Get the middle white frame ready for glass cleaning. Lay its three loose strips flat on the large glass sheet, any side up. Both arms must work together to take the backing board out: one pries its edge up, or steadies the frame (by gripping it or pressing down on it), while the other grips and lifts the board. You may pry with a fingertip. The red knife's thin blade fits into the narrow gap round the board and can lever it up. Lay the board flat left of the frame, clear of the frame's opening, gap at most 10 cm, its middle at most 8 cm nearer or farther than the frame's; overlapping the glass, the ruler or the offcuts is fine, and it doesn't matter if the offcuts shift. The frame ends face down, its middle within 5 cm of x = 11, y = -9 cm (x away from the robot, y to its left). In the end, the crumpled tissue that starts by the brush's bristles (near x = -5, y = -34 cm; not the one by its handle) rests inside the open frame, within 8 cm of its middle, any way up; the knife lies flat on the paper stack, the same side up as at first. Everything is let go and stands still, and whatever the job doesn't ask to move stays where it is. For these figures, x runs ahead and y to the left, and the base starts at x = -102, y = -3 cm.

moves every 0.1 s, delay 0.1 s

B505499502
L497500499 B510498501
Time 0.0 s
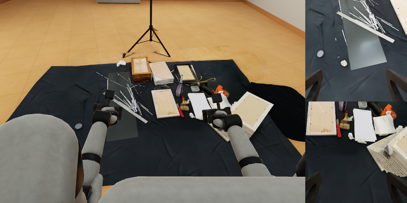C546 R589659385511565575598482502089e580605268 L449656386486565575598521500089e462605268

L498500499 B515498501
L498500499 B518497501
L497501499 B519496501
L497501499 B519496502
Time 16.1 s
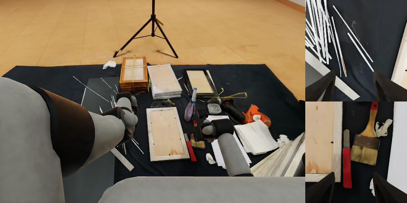C546 R558666354498589545599497512052e565611254 L467678368498600508599501515053e475578303

R493521493498499501500 L503516500496500500500
R493520494 L502513502
R494521493498499501500 L502512501499499500500
R496516494 L502510500498499500500
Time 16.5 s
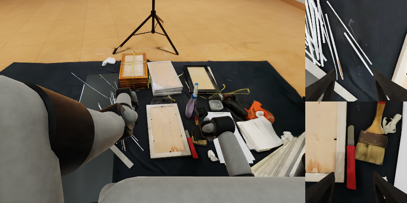C546 R558660352496590544599498513052e568608254 L470671368499600504599501517053e478573304

R496513496498500500500 L503509499
R495512497 L502507501499500499500
R496510496498500500500 L502505500
R497510496 L502505501499499500500
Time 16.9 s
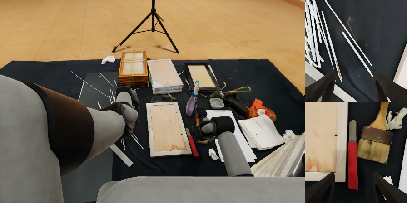C545 R556658350495591542599499513052e566607252 L470668367499600502599501517053e477571304

R497509496 L502505499
R497508497 L501505499
R497505498 L501502500
R498502500
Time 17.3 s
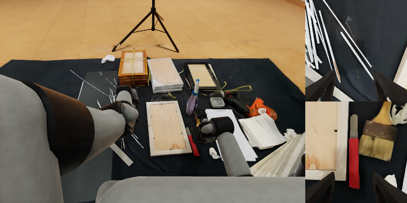C546 R557661348495591541599499514052e567609252 L471669366499600501598501517053e478572303

R498501500
R498501500
R498501500
hold
hold
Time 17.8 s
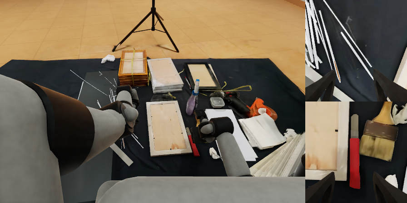C546 R556661348495591541599499514052e567609252 L472669366499600501598501517053e478572303

hold
hold
L503503502502500500500e502504499
L510509509506499501500e509511495
L520516516512497502500e518519489
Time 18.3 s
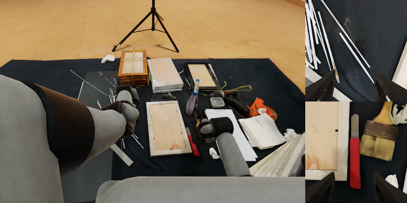C546 R556661348495591541599499513052e567609251 L473669368499600504598500518053e480574303

L527523517516494502500e526526482
L526522516519490503500e533530476
L521516512521485504500e540529472
L509512503519481506500e542524470
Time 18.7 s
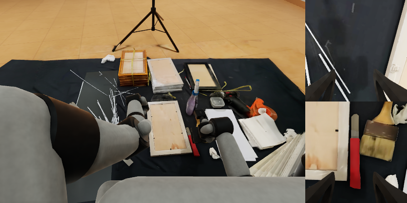C546 R556661348495591541599499513052e567609251 L481674377492596529596499529053e489581296

L497511491516479506500e537517472
L484507482513478507500e533512475
L476504475510479508500e529508478
L480504475506483507500e522504484
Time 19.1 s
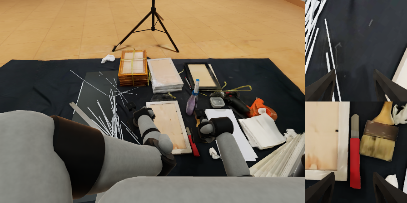C546 R556661348495591541599499513052e567609251 L477676375472585545583498556053e503587287

L488504481503489504500e512502491
L495502492501496502500e506500497
R500500498e501502502 L499495501e505502498
Re502506502 L499490508e506506497
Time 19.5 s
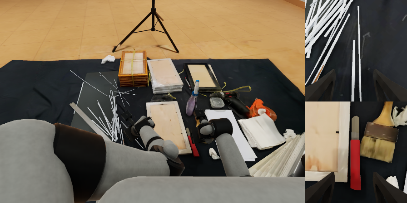C546 R556662348495591542599499513052e567609251 L472680366462583542574500567053e507589283

Re502506502 L500495505e506507496
Re501507502 L500496503e506507496
Re501507502 L500497503e506508496
Re501507502 L501498502e506508496
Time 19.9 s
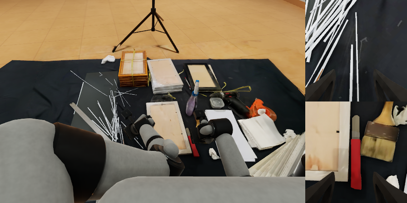C546 R556663348495591541599499513052e567609251 L472679368462582543574499567053e507588284

Re501507502 L499498501e506508496
Re500507502 Le506508495
Re500507502 Le506508496
Re501507502 Le506508496
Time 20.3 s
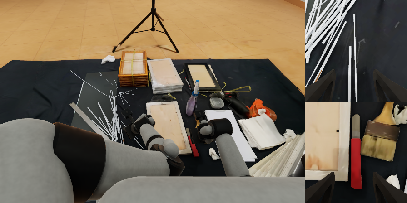C546 R556663348495591541599500513052e567609251 L472679369462582543575499567053e507588284

Re501507502 Le506508496
Re500507501 Le506508496
Re500507501 Le506508496
Re500507501 Le506508496
Re500507501 Le506508496
Re500507501 Le506508496
L499505500500500500477
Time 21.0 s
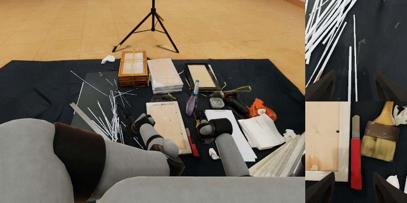C546 R556663348495591541599499513052e567609251 L472678369462582543575499567053e507588284

L498511499500500500477
L497512498500499500488
L494509499
L498504502
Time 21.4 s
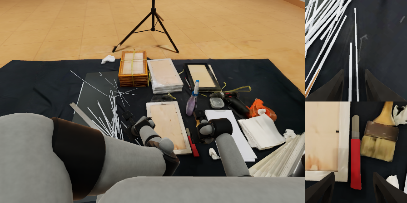C546 R556663348495591541599499513052e567609251 L472683368462582543574500567029e504587286

L499501503
L498501502
L498503500
L497501500
